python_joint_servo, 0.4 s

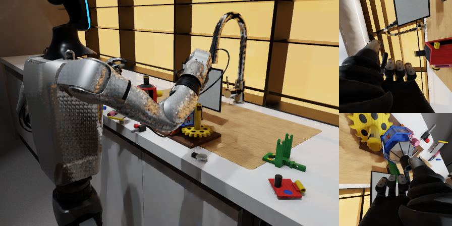R joints -55 -27 12 13 -27 -4 65, 361 -30 145, -24 45 -86, -86 -51 -3, 24, tips -5 -77 141, -5 -116 143, 3 -82 91, 19 -84 92, 32 -91 85. L joints 9 41 15 -18 -29 -7 10, 317 246 205, 61 -71 34, 69 69 21, 25, tips -3 83 138, -2 122 140, 6 89 85, 19 95 84, 32 100 78. Camera -221 -670 378, 60 73 -33, 77 -64 0
right.servo_j([-0.957, -0.474, 0.203, 0.235, -0.468, -0.071, 1.126])
right.gripper.move(0.024)
right.move_thumb(-0.005, -0.077, 0.141)
right.move_index(-0.005, -0.116, 0.143)
right.move_middle(0.003, -0.082, 0.091)
right.move_ring(0.019, -0.084, 0.092)
right.move_little(0.032, -0.091, 0.085)
left.servo_j([0.154, 0.716, 0.265, -0.323, -0.502, -0.121, 0.178])
left.gripper.move(0.025)
left.move_thumb(-0.003, 0.083, 0.138)
left.move_index(-0.002, 0.122, 0.140)
left.move_middle(0.006, 0.089, 0.085)
left.move_ring(0.019, 0.095, 0.084)
left.move_little(0.032, 0.100, 0.078)

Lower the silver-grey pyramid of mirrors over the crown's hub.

right.servo_j([-0.918, -0.466, 0.224, 0.239, -0.489, -0.092, 1.090])
right.gripper.move(0.000)
right.move_thumb(-0.005, -0.076, 0.141)
left.gripper.move(0.027)
left.move_thumb(-0.002, 0.083, 0.138)
